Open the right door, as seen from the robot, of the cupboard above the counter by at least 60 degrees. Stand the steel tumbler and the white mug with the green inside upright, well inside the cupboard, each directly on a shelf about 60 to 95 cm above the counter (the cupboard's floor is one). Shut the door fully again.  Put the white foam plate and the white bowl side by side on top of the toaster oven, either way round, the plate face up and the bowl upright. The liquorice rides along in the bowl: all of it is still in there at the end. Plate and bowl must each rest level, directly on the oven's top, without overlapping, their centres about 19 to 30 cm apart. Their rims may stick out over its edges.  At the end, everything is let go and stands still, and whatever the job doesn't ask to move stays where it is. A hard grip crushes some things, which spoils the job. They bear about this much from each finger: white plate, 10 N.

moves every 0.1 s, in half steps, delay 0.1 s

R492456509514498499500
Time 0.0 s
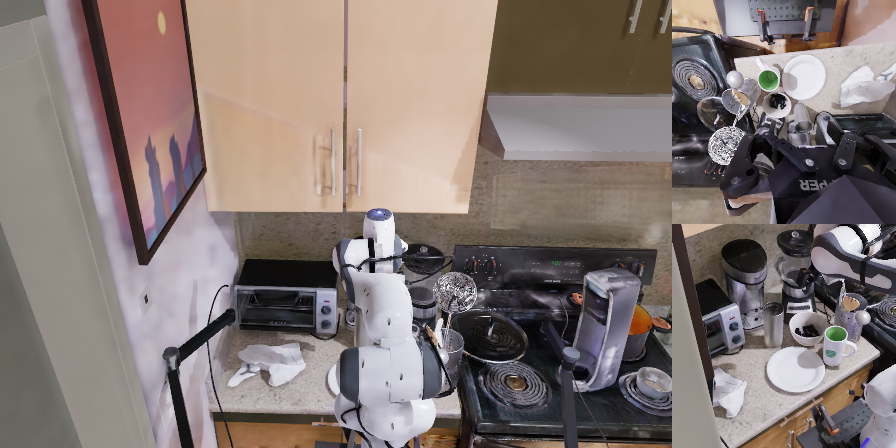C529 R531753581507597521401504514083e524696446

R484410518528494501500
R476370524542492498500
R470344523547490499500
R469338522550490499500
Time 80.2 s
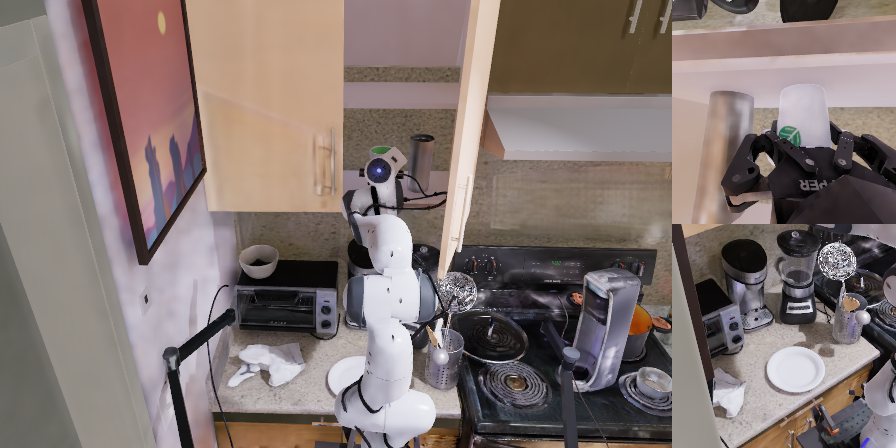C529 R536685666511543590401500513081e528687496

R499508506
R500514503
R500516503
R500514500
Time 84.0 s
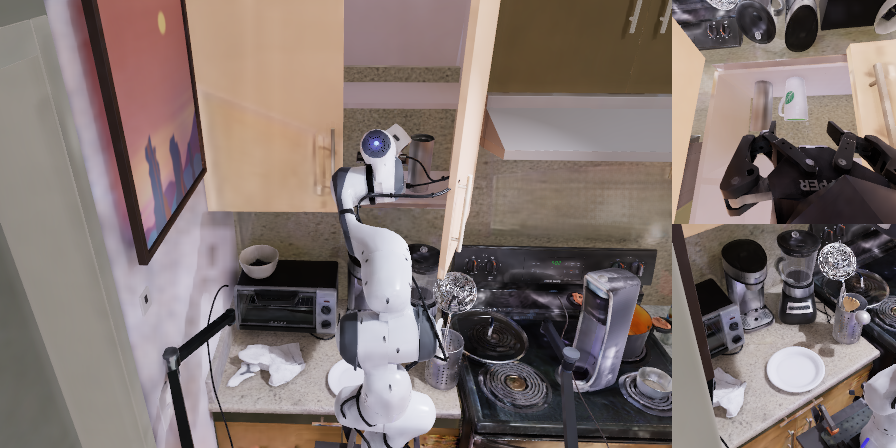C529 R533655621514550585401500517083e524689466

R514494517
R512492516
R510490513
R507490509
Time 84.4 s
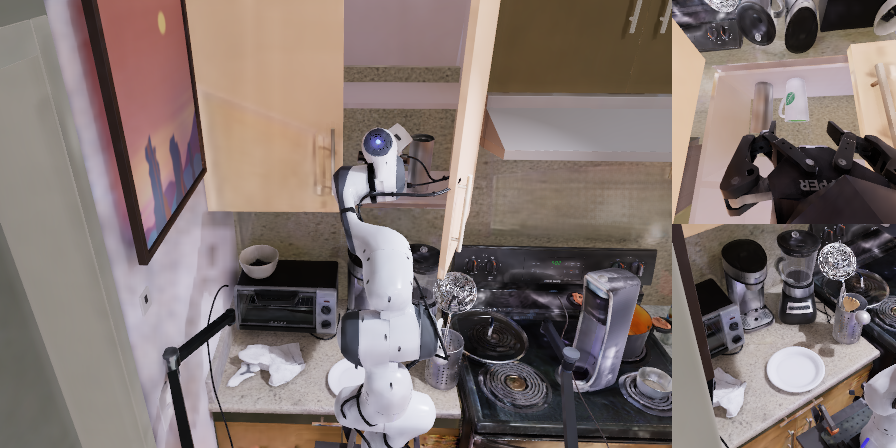C529 R534655622514552585401499517083e524688467

R505492506
R501494502
hold
hold
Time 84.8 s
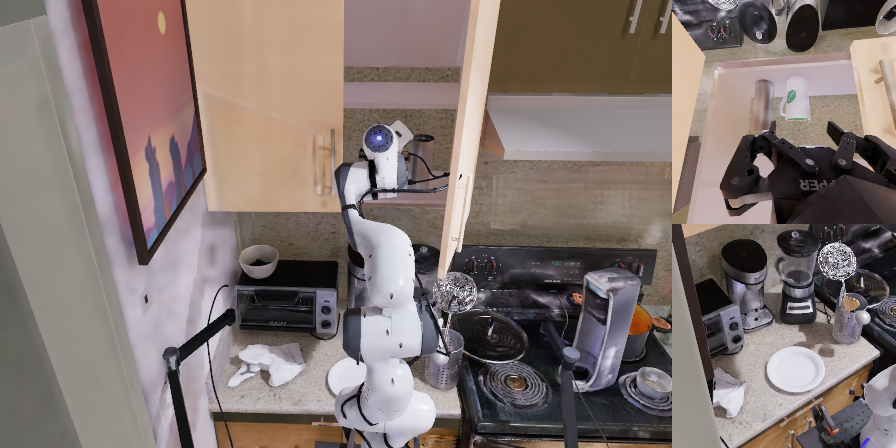C529 R534654623514552584401500517083e525688469

hold
R500504497
R500504497
R500504497
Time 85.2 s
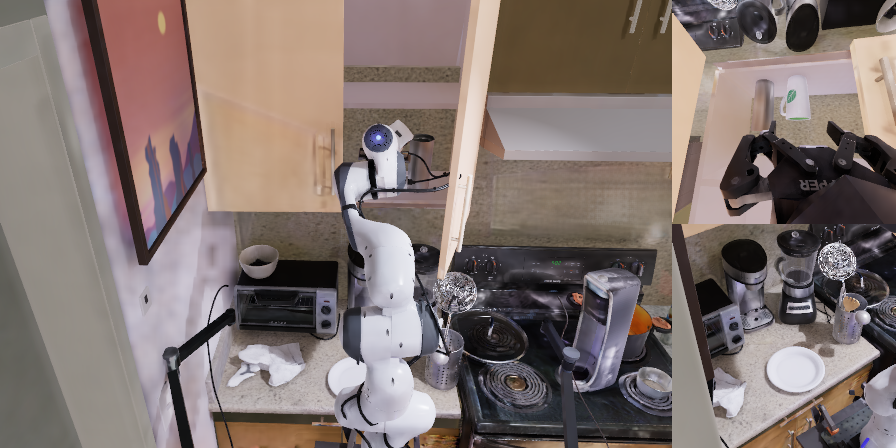C529 R535654623515552584402499517083e525688469

R500504497
R500504497
R500504497
R502504468502498499460
R505504438502496499460
R505504409503494498460
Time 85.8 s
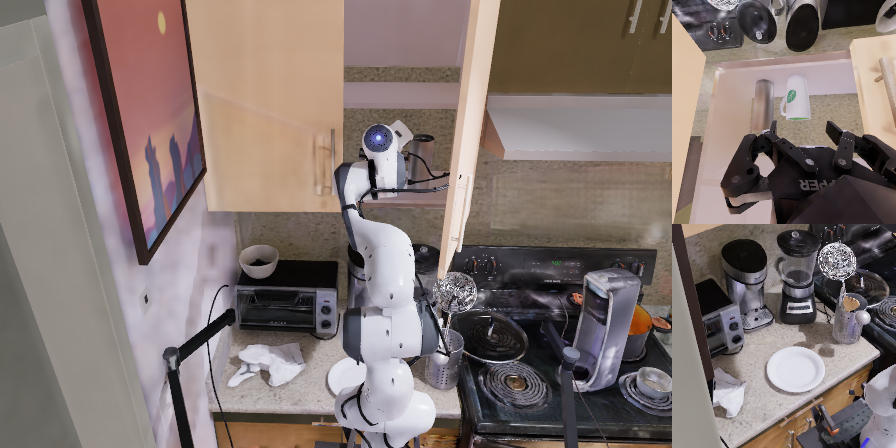C529 R535654622515551585402499518071e525689466

R503506414502494499461
R503510406502490499469
R503514404502488499478
R503516401502486499487
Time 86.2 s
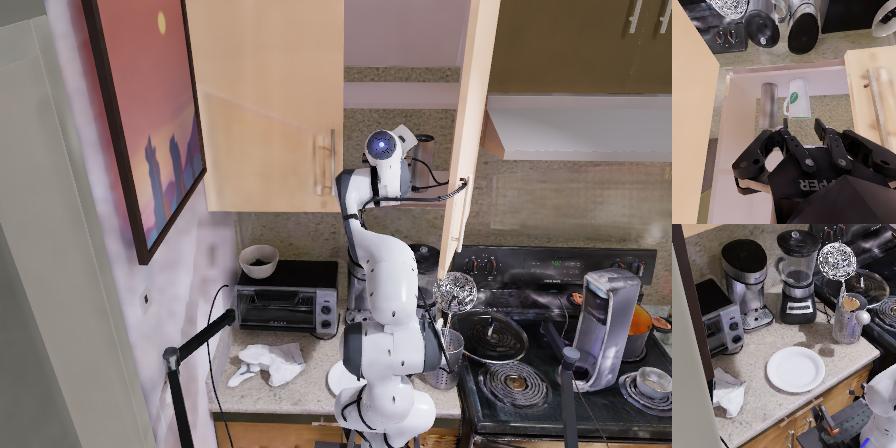C529 R536652610515550585402499518041e525691458

R499516417502488499495
R496516414503486500500
R495516412503486500500
R496516404503484500500
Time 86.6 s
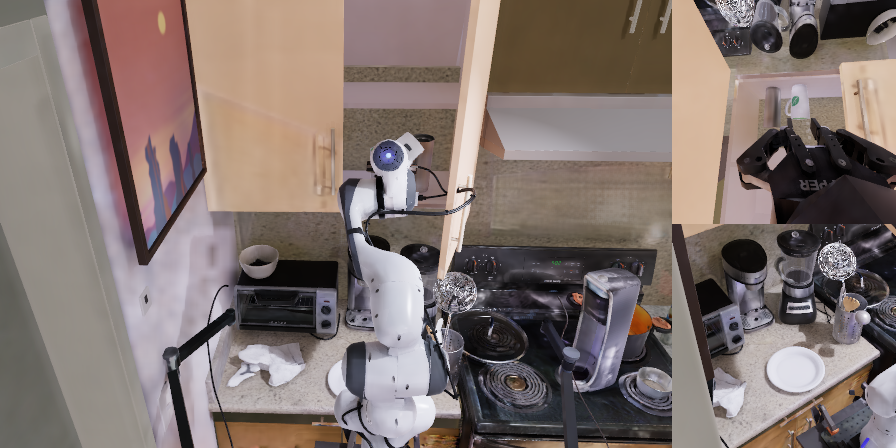C529 R538652596513548586401500515032e527696446

R495514420503486500500
R496514417503486500500
R493514414503484500500
R494514408503484500500
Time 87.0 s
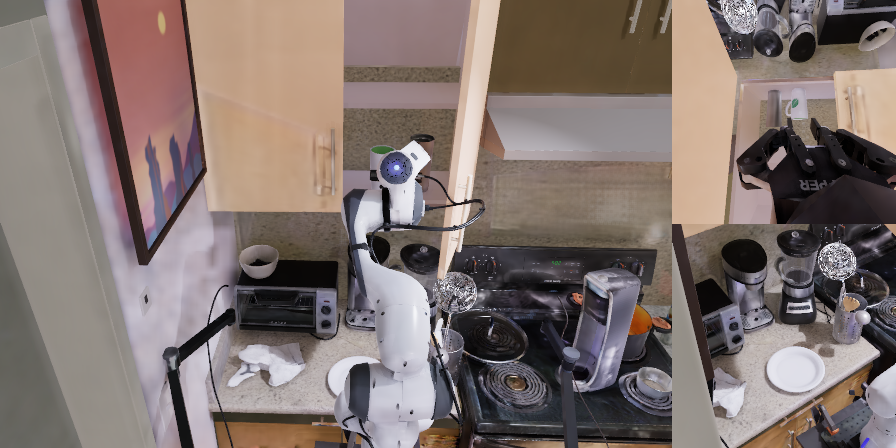C529 R539653584511547587401500513032e528702437

R494512424503484500500
R495512420503484500500
R496512417502484499500
R495512410503482498500
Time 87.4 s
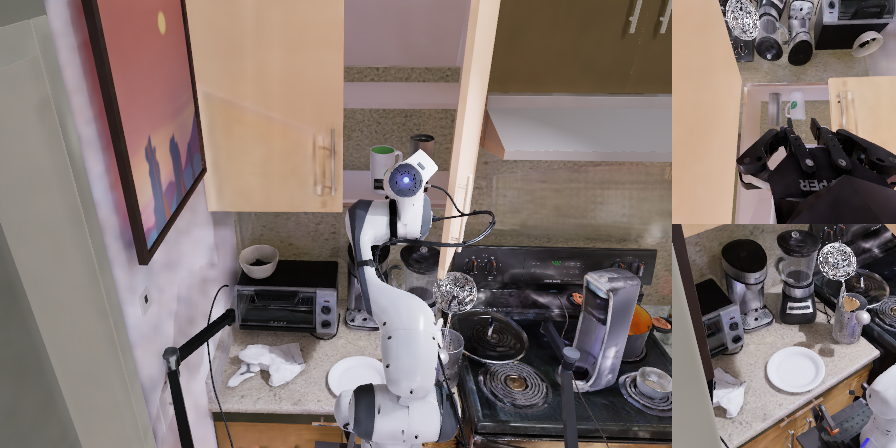C529 R540653571508547588400499510032e530709429

R492510425504484499500
R495510422504482499500
R498512420503480500500
R502512412503476500500
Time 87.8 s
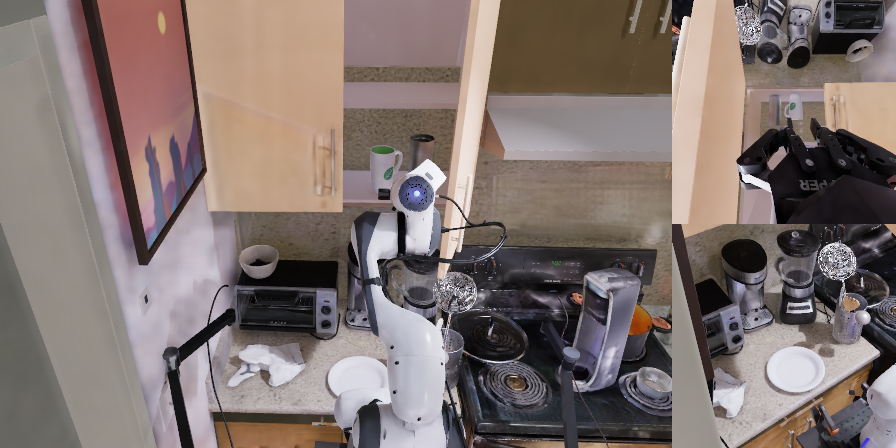C529 R541653559505545589400500506032e532716423

R499510427503478500500
R503512426503474498500
R506514424503470498500
R511514417502468499500
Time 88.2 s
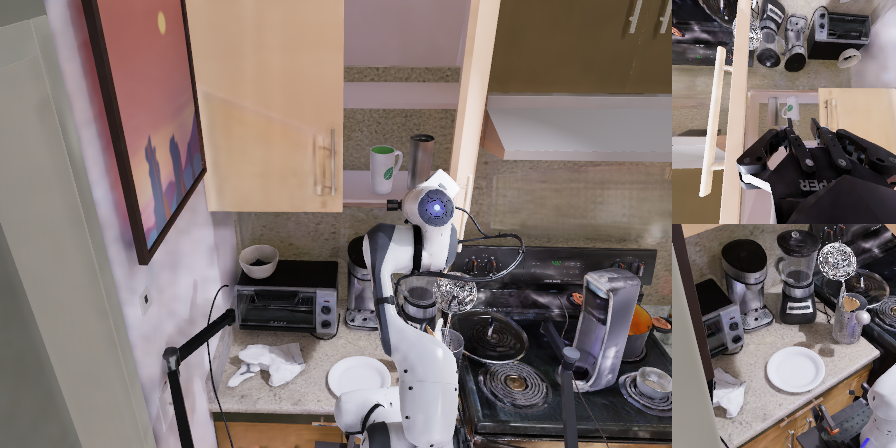C529 R545654547499545589400500499032e537723418

R508510433502470499500
R514508433502466499500
R522508434502460499500
R528506432502456499500
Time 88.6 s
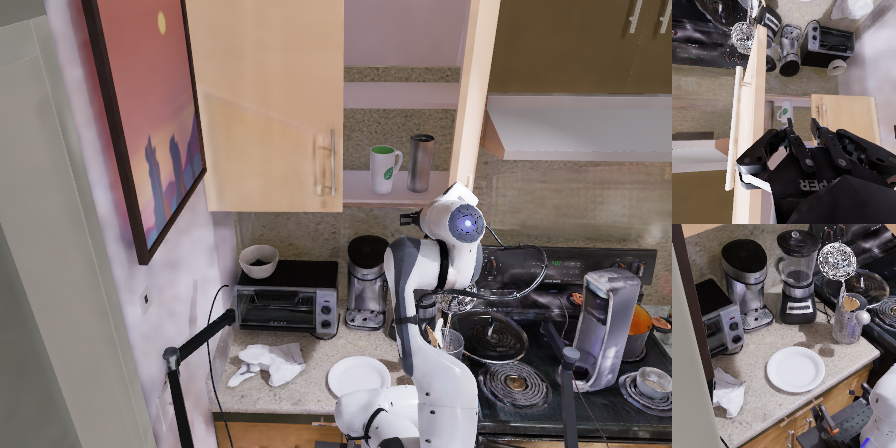C529 R549658536488546588401499487032e544729416

R544504440504452499500
R555502447506448501500
R552500459507450499500
R556496481510454503500
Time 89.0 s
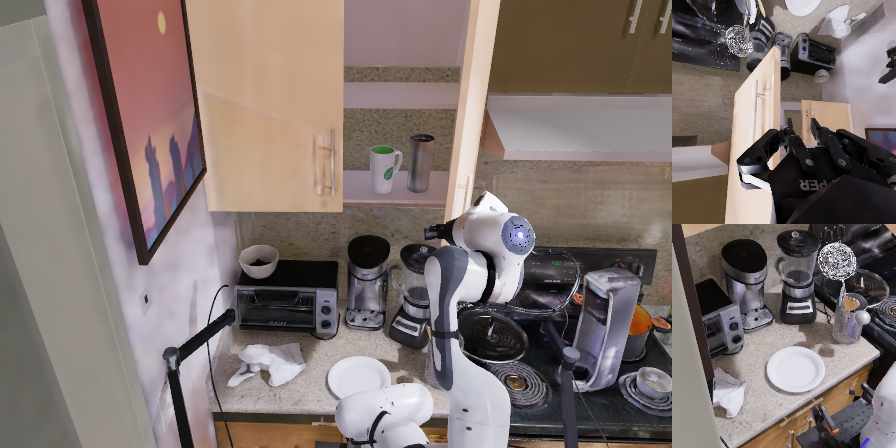C529 R560661528471546584405498468032e554733417

R560492499512458503500
R567492511515460503500
R547488509514468502500
R546488517514470502500
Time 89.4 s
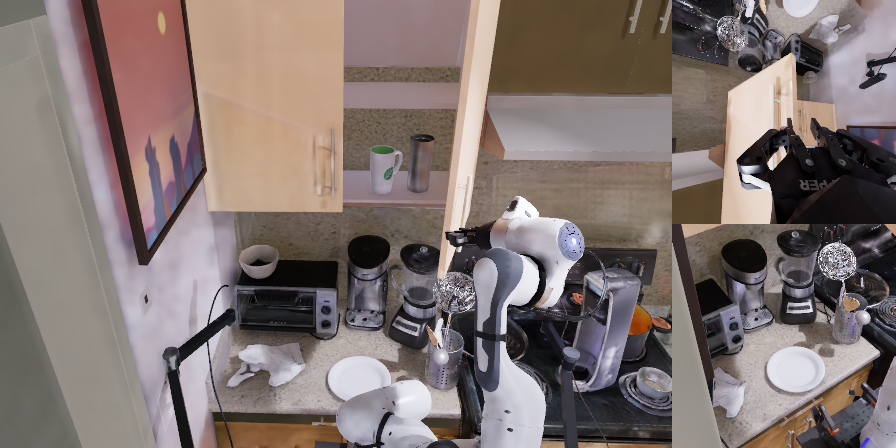C529 R572663530457542580411497454032e566736421

R548488526515470503500
R556490532515470503500
R547488527515474503500
R518490532511480501500
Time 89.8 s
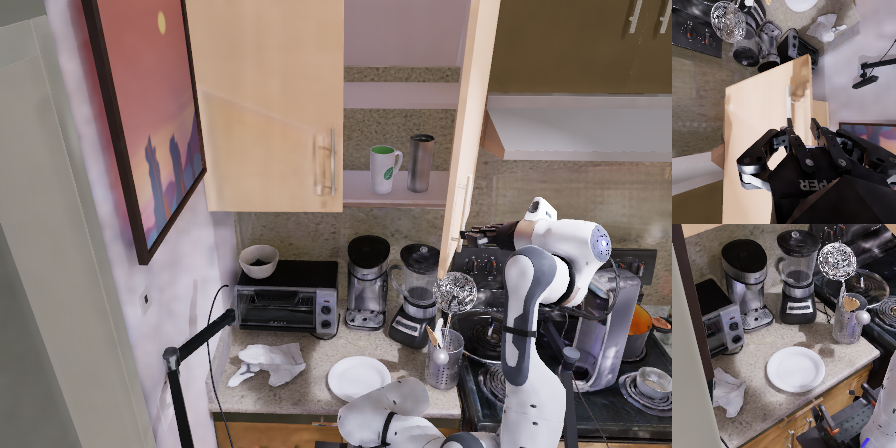C529 R581665535448538576417497444032e574737426

R492492532510486500500
R475494530509490498500
R474494528509494498500
R475494530509496498500
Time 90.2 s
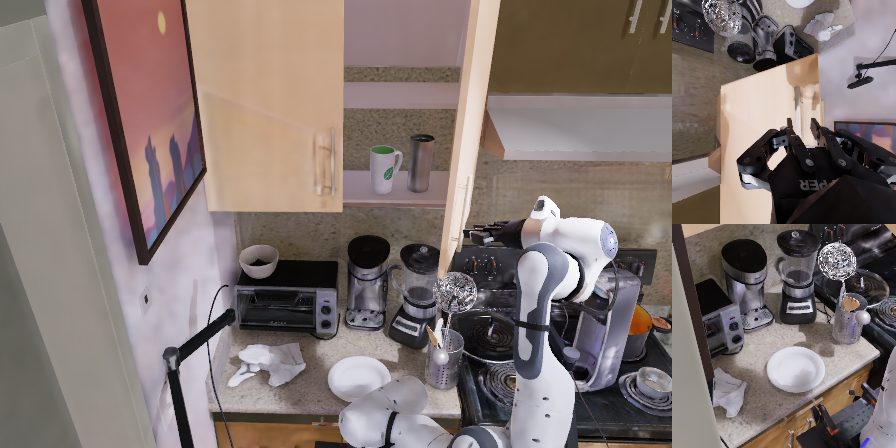C529 R580667539443537574420497440032e578737429

R479492529510496500500
R481492528512496499500
R485490527512496499500
R484490525510496500500
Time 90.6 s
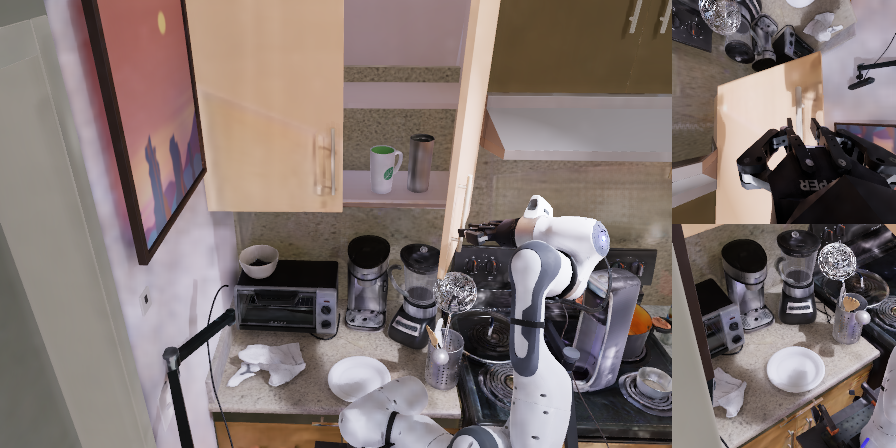C529 R578668542443537573420497440032e578737429

R484490525510496500500e487490493
R486488521510496500500
R488486517511496501500
R493484513511498501500
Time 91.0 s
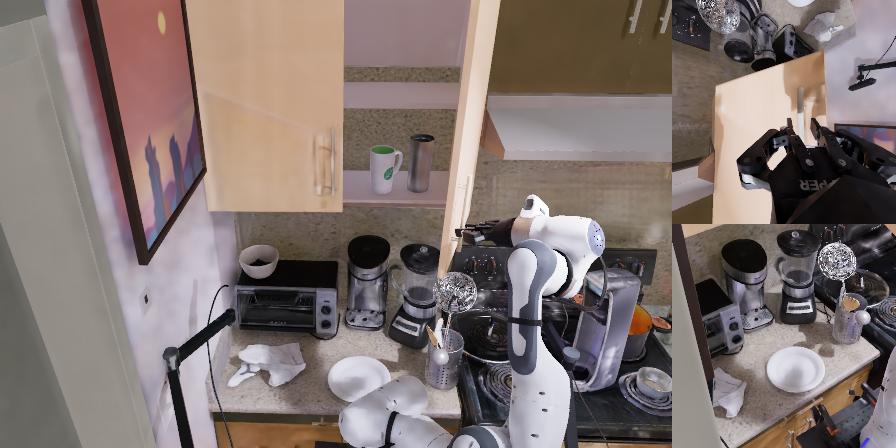C529 R577669544443537573421497439032e578737430

R493482511511498501500
R493482508510498500500
R493484508510498500500
R496488508507500499500
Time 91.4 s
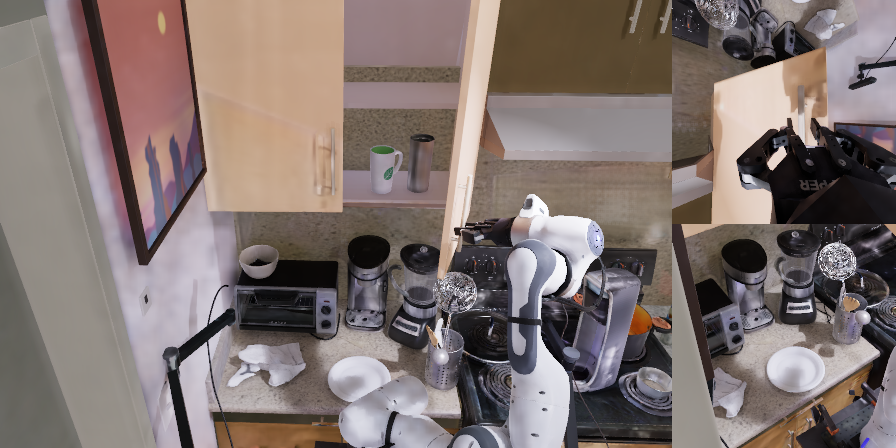C529 R576668544442535573421499438032e578737429

R499494506
R501498504
hold
hold
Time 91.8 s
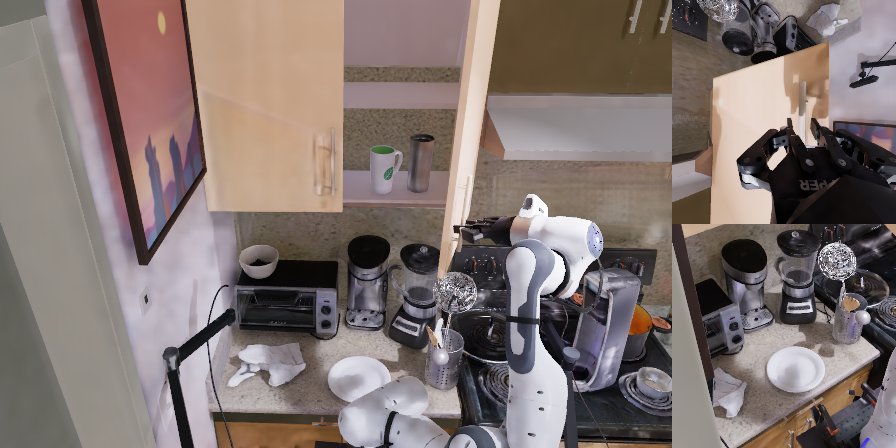C529 R576667545442534574421500439032e577736428

hold
hold
hold
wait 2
R499498498500498500468
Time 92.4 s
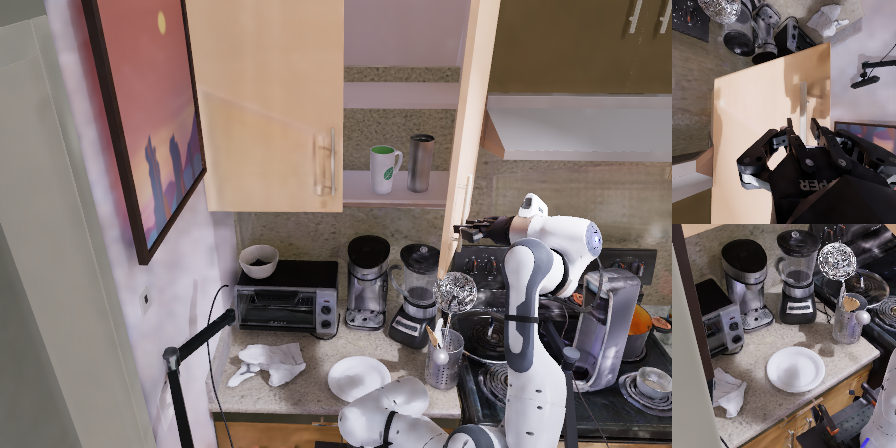C529 R576667545443534575421500439032e576736428

R499498498500498500468
R499498498500498500471
R499498498500498500479
R502498499500500500487
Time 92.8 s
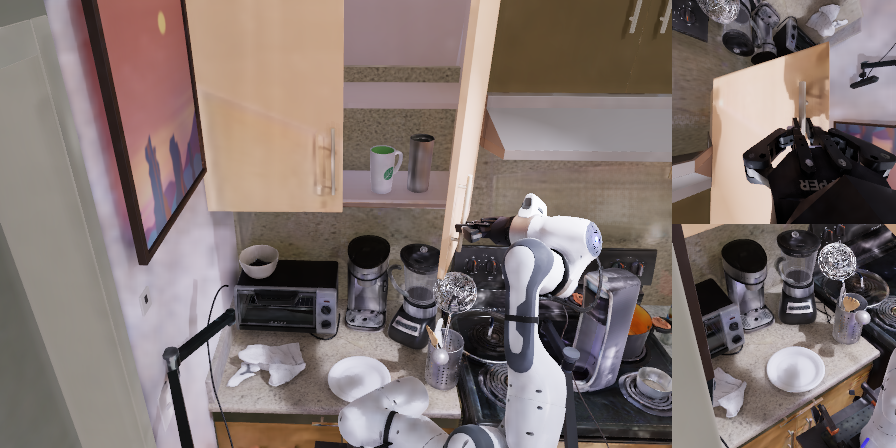C529 R576667545442534574421500439013e576736428

R502498499500500500487
R502498499500500500487
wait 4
R481498508500504500490
R461498515500506500490
R433498527500512500490
R411498539500516500490
R402498547501520502490
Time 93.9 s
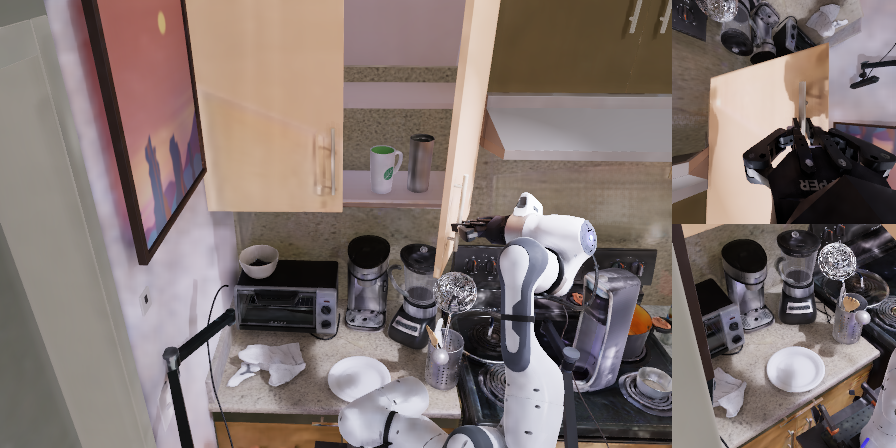C529 R571667547443535575420501439013e574736427

R401498552501522504490
R405498557501524504490
R412498556501524504490
R416498561501524504490
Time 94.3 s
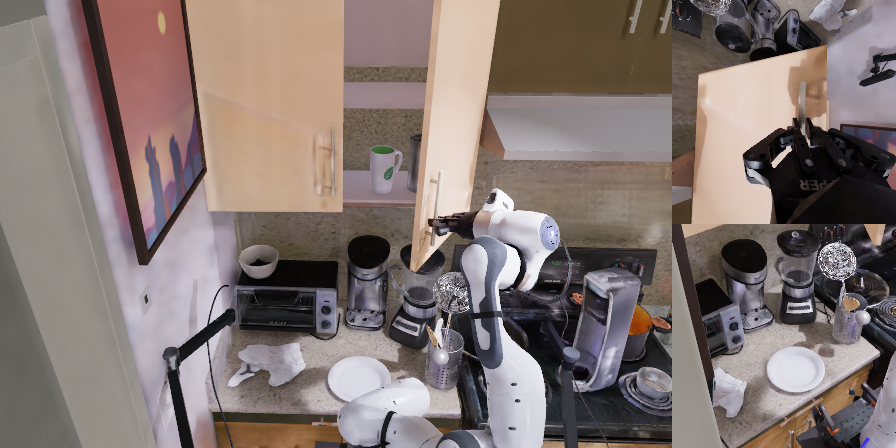C529 R557667554450535579416501446013e570734425

R418498564501524504490
R422498566501522504490
R426498571501522504490
R428498574501522504490
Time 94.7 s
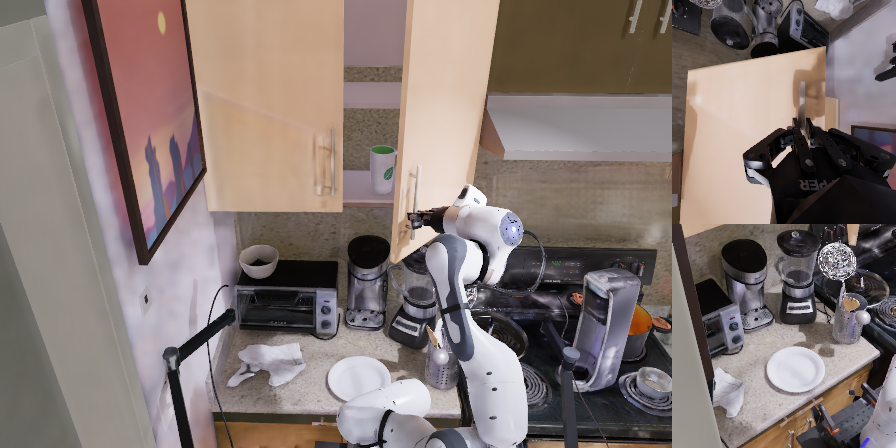C529 R545667562457535583412501453013e565729424

R431498574501522504490
R435498579501522504490
R437498582501522504490
R442498581501522504490
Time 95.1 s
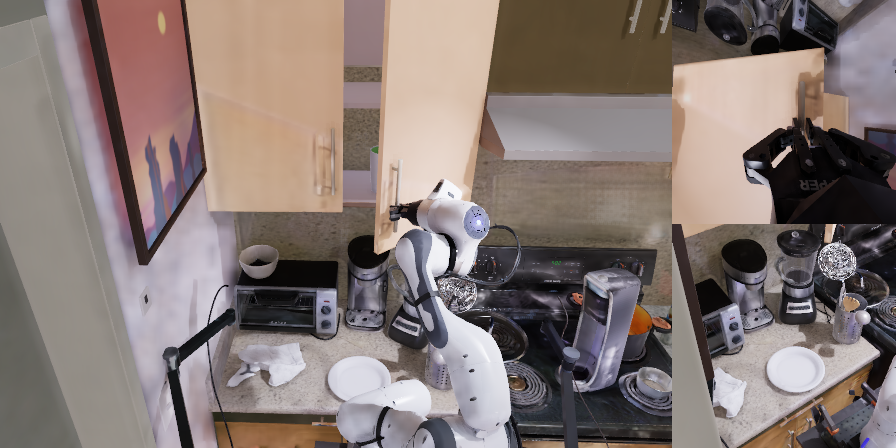C529 R535667573463535586408501460013e559722426

R447498585501522504490
R450498588501524504490
R454498587501522504490
R458498592501522504490
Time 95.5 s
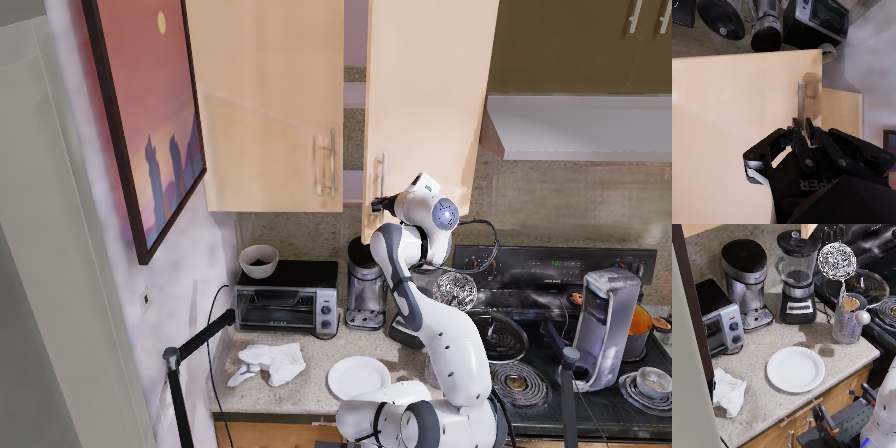C529 R526667585470535589405501468013e553713431

R462498594501522504490
R464498594501522504490
R470500597500522503490
R472500601500522503490
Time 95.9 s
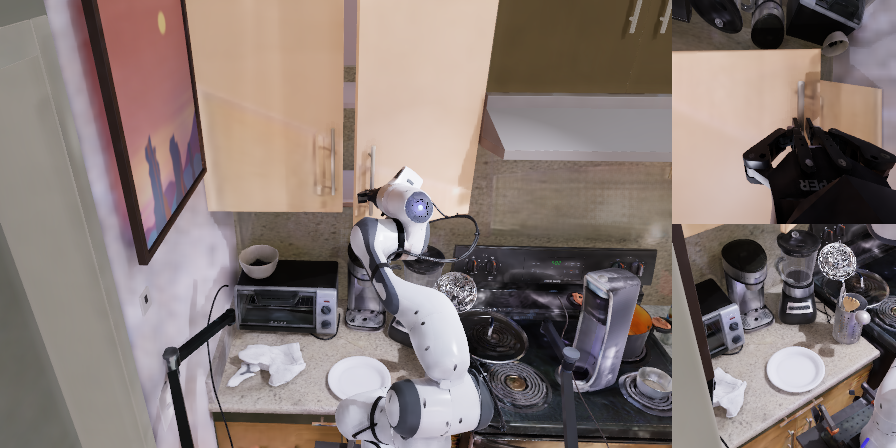C529 R520667597477534591403501475013e546705437

R475500601498522501490
R480500604498522501490
R485500604498522501490
R488500595498520501490
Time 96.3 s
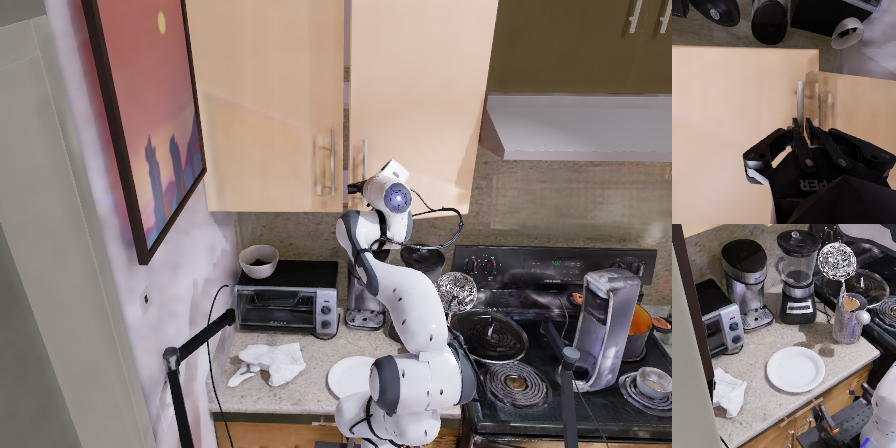C529 R516667611484534593401500483013e538697446

R493500579498518501490
R497500568500516500490
R500500556501514502490
R503500546501512502490
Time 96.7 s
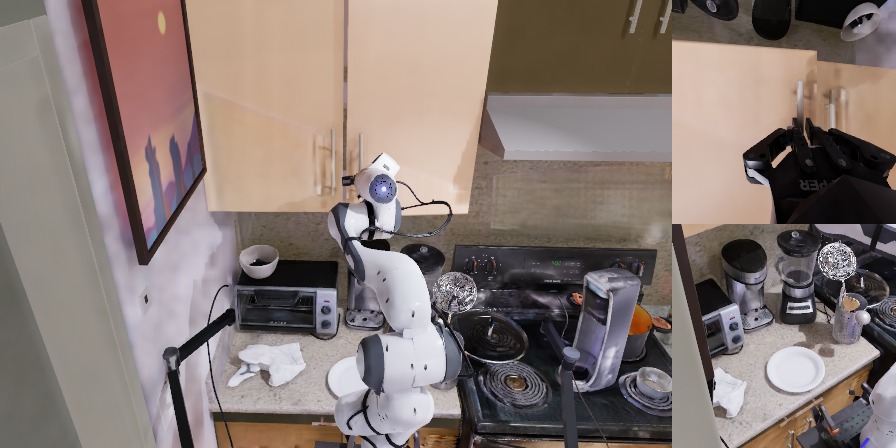C529 R514667621489534593401500489013e533693455

R504500538501512502490
R505500532501512502490
R505500526501510502490
R506500523501510502490
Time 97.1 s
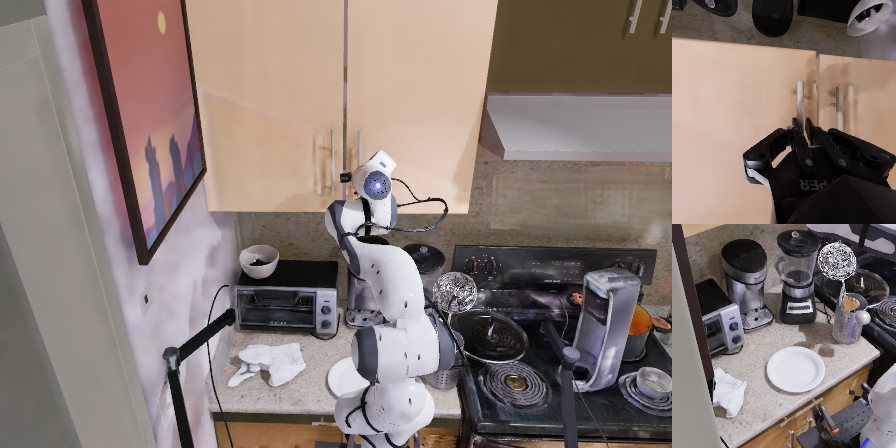C529 R514667626492534594400500491013e531691459

R506500523500508500490
R507500525500510500490
R506500523501508502490
R506500518501508502490
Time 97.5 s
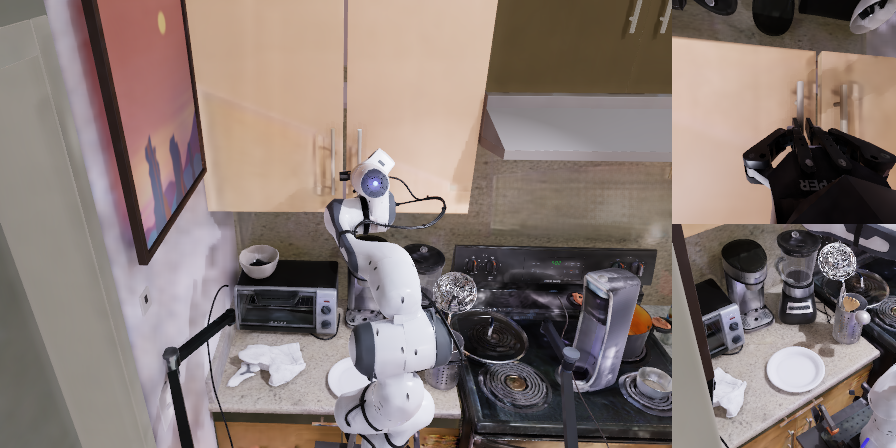C529 R514667628493535594400500493013e530690461

R507500512501506502490
R507500512501506502523
R507500512501506502523
R507500512501506502523
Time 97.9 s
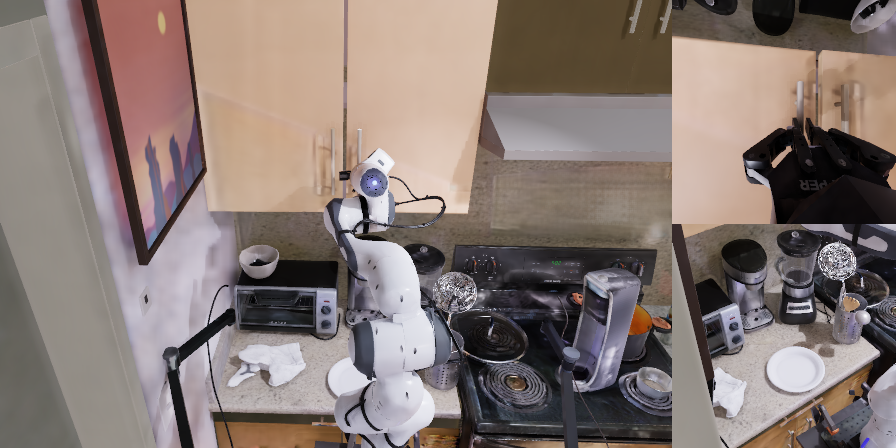C529 R513667629493534594400500493021e530690462

R509502508500506500515
R510502503500506500507
R508500497
R505498493
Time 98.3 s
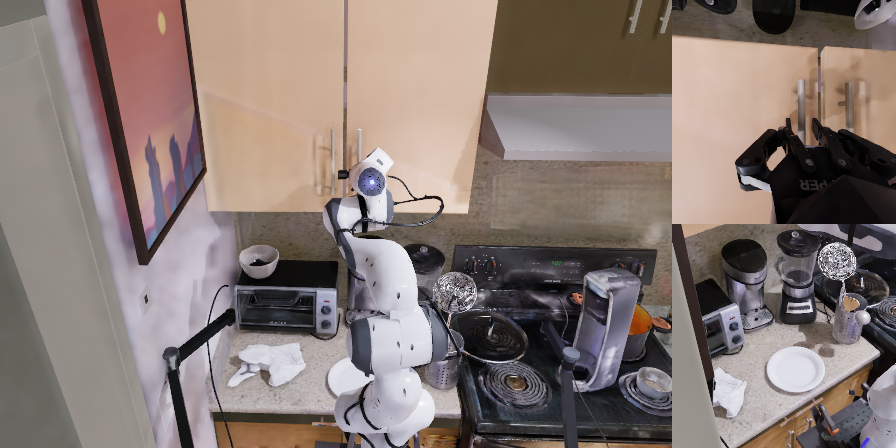C529 R514667631496534594400499496036e529689463

R502500493
R501500494
R501502494
R501502494
R501502494
R501502494
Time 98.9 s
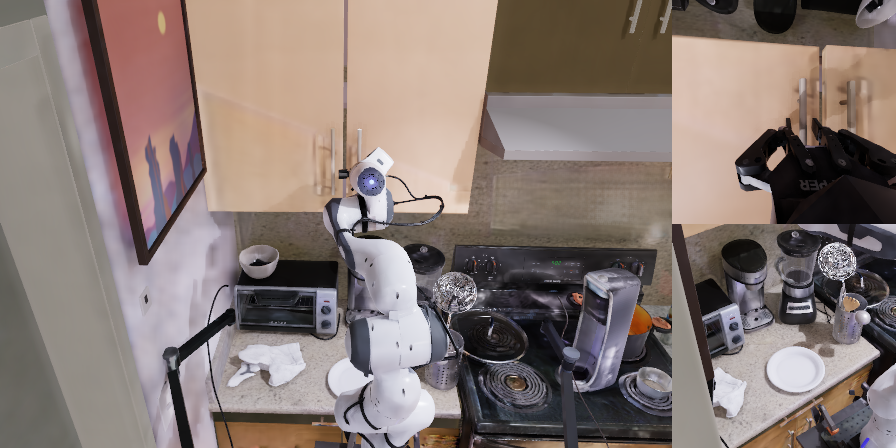C529 R515666630496534594400499496036e528689463

R499504496
R500506497
R500506497
R500506497
R500506497
R500506497
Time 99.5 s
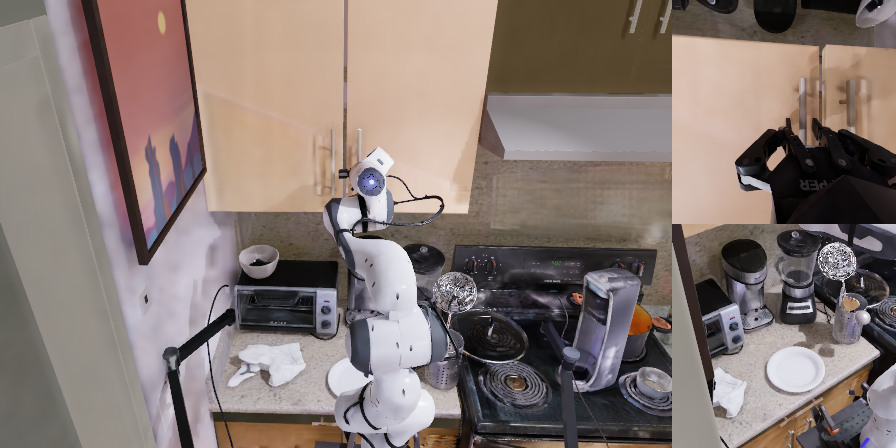C529 R515666630496534594400499496036e528690463

R500504497
hold
hold
hold
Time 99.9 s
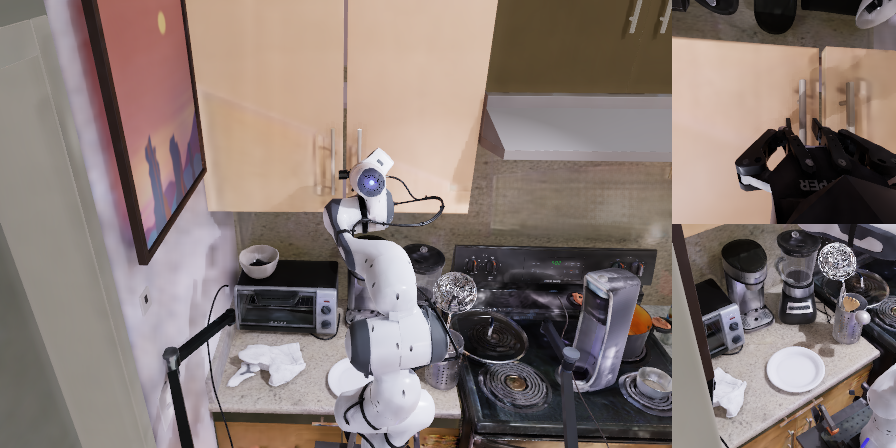C529 R515667630496534594400499496036e528690461

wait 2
R499500470498498497500
R499500440495498497500
R499500414493498495500
R492526412489496489500
R487556421483496485500
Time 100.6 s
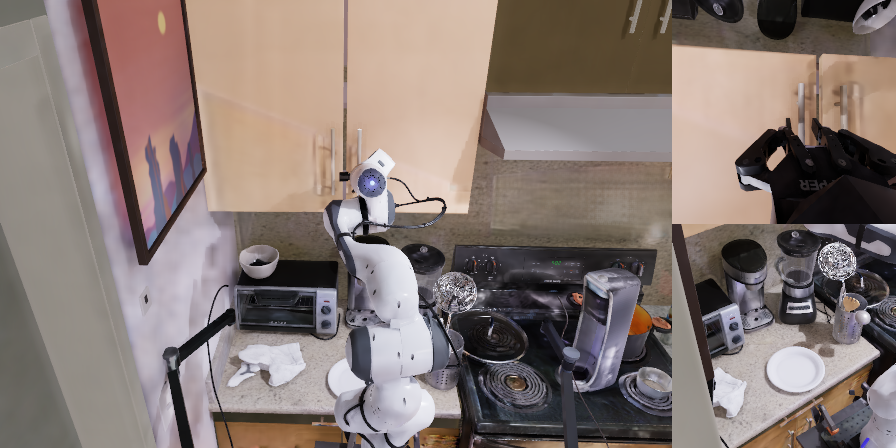C529 R515667621497537593400501497036e529692456

R481580434480494480500
R485566458485494484500
R485568468485494484500
R485574471484492482500
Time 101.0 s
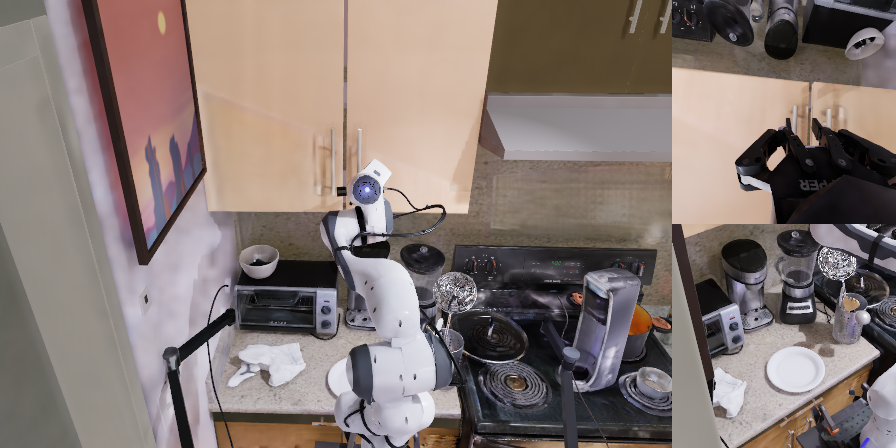C529 R514677613500546589400507496036e529695449

R484584470480492480500
R483564475485492484500
R483564472484492482464
R484570470482492481464
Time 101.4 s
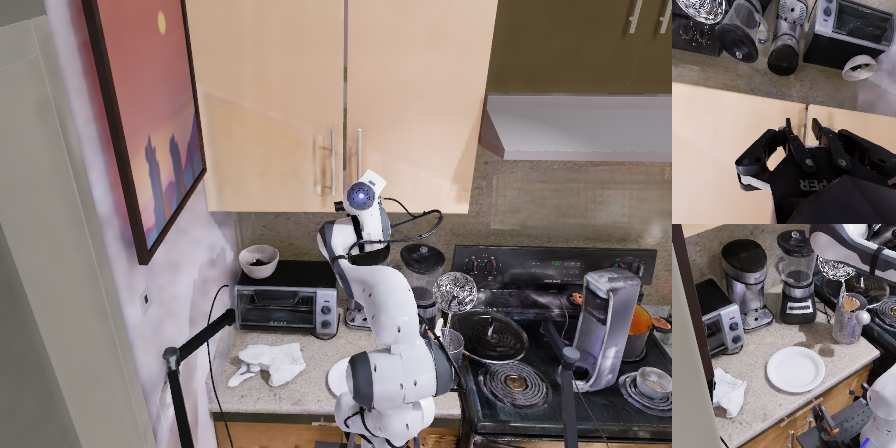C529 R513688610502554584401514494034e528697446

R481582466478492479467
R483560475485492484475
R482562474485492484484
R483568472484490482492
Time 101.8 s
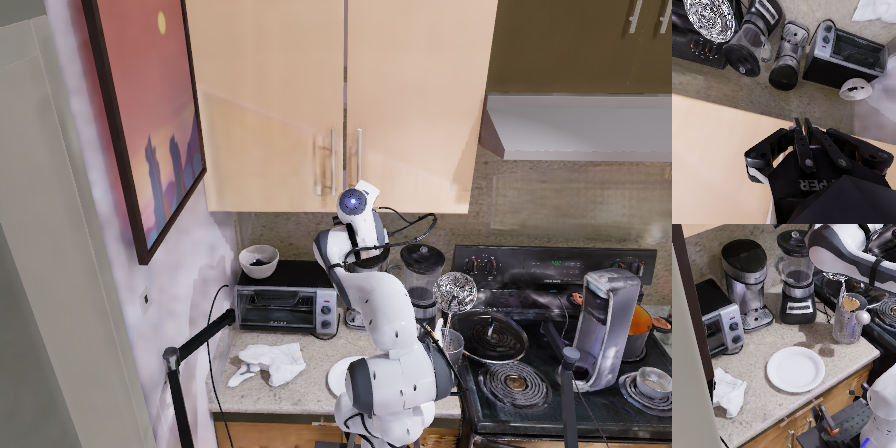C529 R511699606506561579403521491000e528698443

R482580468480490480500
R483560475485490484500
R483562475486490486500
R483568472485490484500
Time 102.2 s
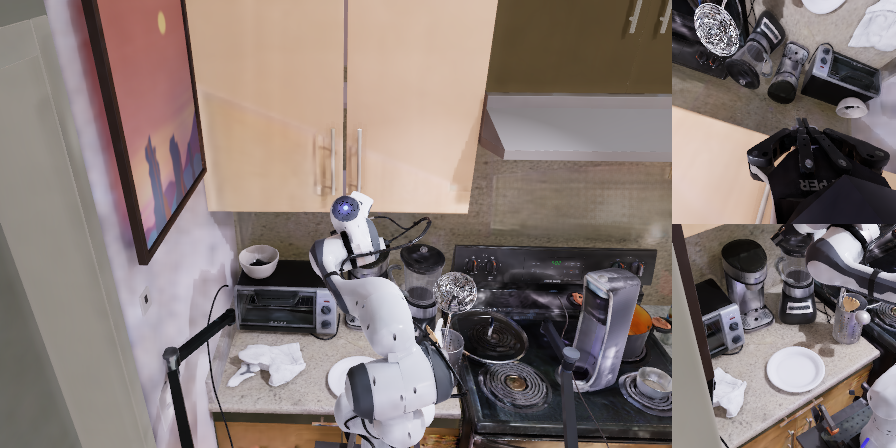C529 R510710602510568573405527487000e528699442

R482580468481490482500
R483560475486490486500
R484562477486490486500
R485566474486490486500
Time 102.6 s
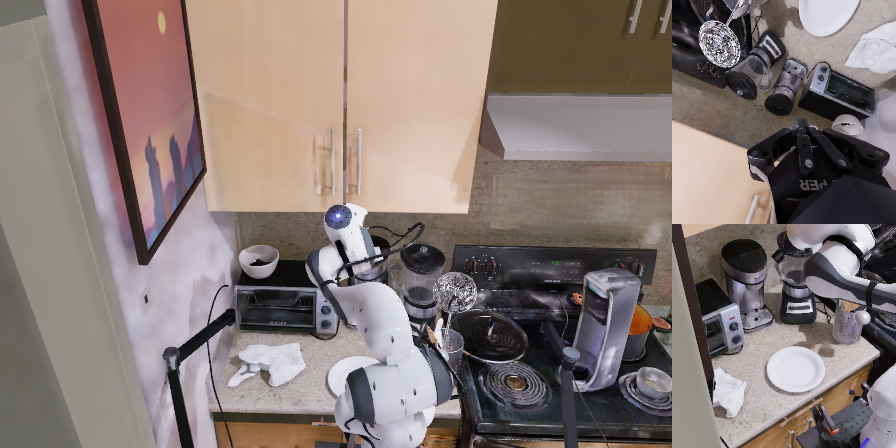C529 R509722598513573567407532484000e528700441

R485578471484490482500
R484560477487490487500
R484562477487490487500
R486566476487488487500
